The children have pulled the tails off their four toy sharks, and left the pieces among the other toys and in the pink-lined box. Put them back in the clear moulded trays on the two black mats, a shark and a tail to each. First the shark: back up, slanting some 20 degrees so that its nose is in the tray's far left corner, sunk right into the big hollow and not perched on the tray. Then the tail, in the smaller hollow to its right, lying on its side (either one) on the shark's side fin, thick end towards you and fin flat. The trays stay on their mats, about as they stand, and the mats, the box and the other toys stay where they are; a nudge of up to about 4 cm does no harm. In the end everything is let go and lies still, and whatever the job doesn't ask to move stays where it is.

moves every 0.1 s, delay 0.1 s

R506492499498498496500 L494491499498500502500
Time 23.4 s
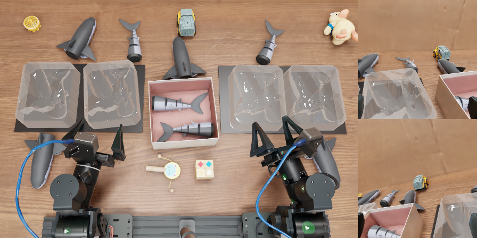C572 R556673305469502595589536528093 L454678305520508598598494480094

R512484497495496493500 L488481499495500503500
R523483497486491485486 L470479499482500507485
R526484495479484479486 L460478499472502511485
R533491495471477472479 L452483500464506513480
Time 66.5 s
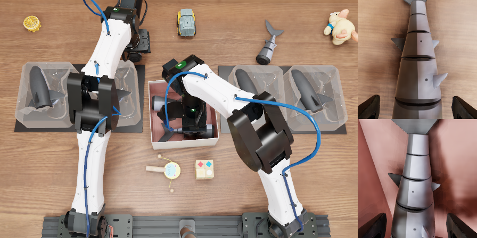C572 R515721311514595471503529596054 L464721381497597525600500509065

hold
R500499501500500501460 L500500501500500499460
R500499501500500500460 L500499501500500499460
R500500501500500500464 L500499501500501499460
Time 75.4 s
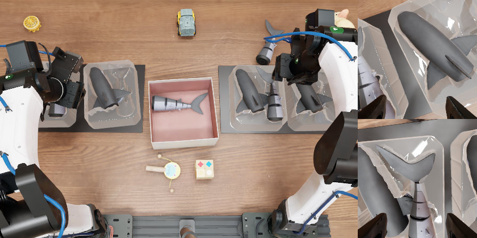C572 R575697346490598515599512490054 L434692332516592537591501459055

R499500568509522493506 L572490503501545518500
R500500565509522492500 L572492502503545518500
R500500557508521492505 L575491502505546518500
R500501551507520493500 L578489502507547518500
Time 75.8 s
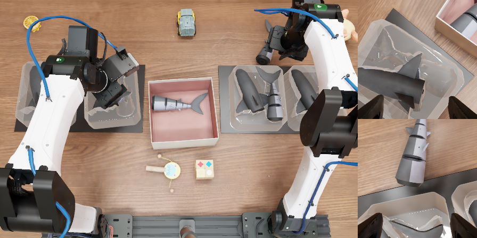C572 R575698369500597525596507472061 L462687333519594529557513419059

R500507534503516494500 L571495503508543516505
R500514520500513495500 L564503502508539514505
R499511508498508496500 L545528497504529512500
R498505505500505497500 L532547494501521510500
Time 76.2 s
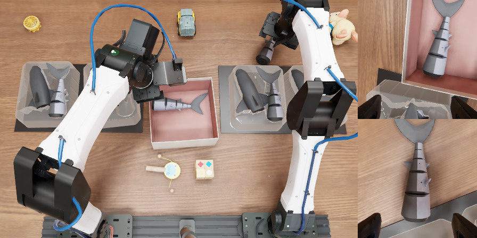C572 R576701379509596525591502459063 L488685334521594527512525404063

R497499505501503498500 L515548493499511508500
R496497504 L504545489496505508500
R495498504 L499527492498502506500
R495501503 L497516493499501504500
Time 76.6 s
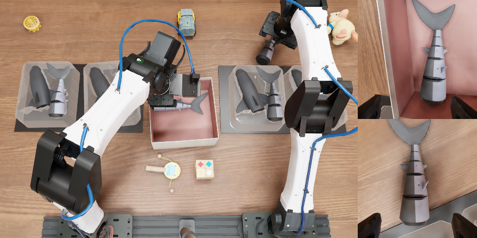C572 R576701379511596525590501456063 L495696334520595526498527404063

R495502502 L497512494499501503500
R497502501 L497512493498500503500
L497511494498500503500
L497510494498500503500
